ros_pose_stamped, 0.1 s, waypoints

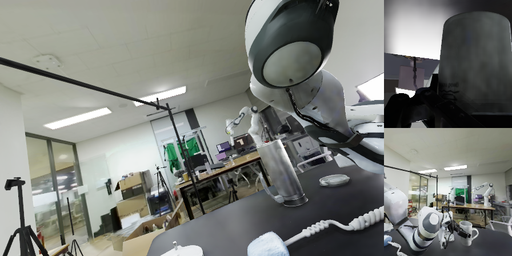R 653 -202 94, 57 -67 -47, 76 65 0, 82. Camera 21 411 263, 98 -3 21, 5 -94 -34
pose: {position: {x: 0.6535, y: -0.2023, z: 0.0940}, orientation: {x: 0.360, y: 0.779, z: -0.215, w: 0.466}}
gripper: {position: 0.0825}

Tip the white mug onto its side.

pose: {position: {x: 0.6546, y: -0.2027, z: 0.0915}, orientation: {x: 0.359, y: 0.778, z: -0.215, w: 0.467}}
gripper: {position: 0.0421}
